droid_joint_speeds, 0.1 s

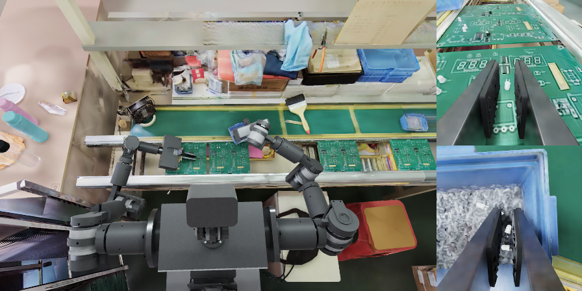R joints 153 -88 27 76 41 -89 -139, 511 -173 147, 35 11 -93, 33 -94 1, 7. L joints -105 -92 106 -86 -67 85 75, 379 90 124, -10 -91 -41, -99 10 0, 11. Camera -28 -3 1302, 37 -3 -93, -2 -100 2

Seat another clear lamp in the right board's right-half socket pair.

[0.00, 0.00, 0.00, 0.00, 0.00, 0.00, 0.00, 0.93, 0.00, 0.00, 0.00, 0.00, 0.00, 0.00, 0.00, 0.88]
